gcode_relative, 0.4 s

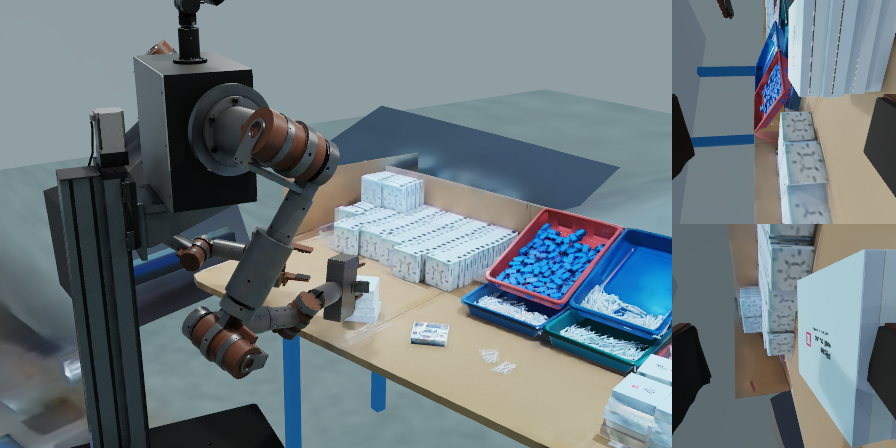R 443 -46 120, 73 65 -20, -15 -14 -98, 70. L 368 102 116, 80 -59 -10, -8 6 -99, 72. Base. Camera -334 -1638 910, 39 86 -34, 91 -41 0

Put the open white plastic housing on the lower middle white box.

T1 G91 G1 X-4.5 Y-28.5 Z-4.4 A-0.3 B1.6 C4.5 S70.5
M100 (base) -0.1 0.2 -0.1
